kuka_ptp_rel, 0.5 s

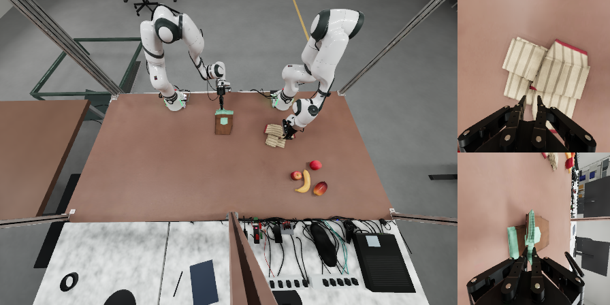R joints 104 18 -5 -136 -63 122 62, 89 -67 79, 78 3 -62, 62 -2 78, 12. L joints -10 -2 2 -161 -11 160 92, 368 475 52, -1 -8 -100, -100 -1 1, 28. Camera 877 -12 1040, -35 1 -94, 1 100 0

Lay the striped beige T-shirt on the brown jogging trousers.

R: PTP_REL {A1 -0.05, A2 0.01, A3 0.02, A4 0.01, A5 -0.04, A6 0.02, A7 0.02}
R: GRIP(0.1)
L: PTP_REL {A1 -0.61, A2 2.84, A3 -0.22, A4 0.12, A5 -5.22, A6 2.94, A7 3.76}
L: GRIP(27.9)
